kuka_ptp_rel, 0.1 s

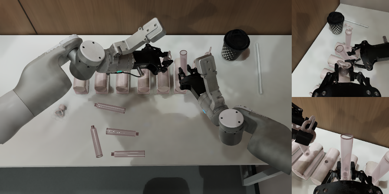R joints 69 52 -97 -99 80 -1 -29, 591 -131 117, 87 35 -36, 39 -92 4, 19. L joints -80 27 86 -74 -68 24 -23, 584 -63 196, 38 -77 -51, -91 -40 -6, 21. Camera 146 3 872, 42 -1 -91, 1 -100 2

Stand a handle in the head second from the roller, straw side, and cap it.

R: PTP_REL {A1 -0.28, A2 -0.19, A3 0.02, A4 0.05, A5 -0.09, A6 -0.29, A7 -0.59}
R: GRIP(0.0)
L: PTP_REL {A1 0.24, A2 -0.22, A3 -0.30, A4 -0.12, A5 -0.43, A6 0.14, A7 0.86}
L: GRIP(0.0)
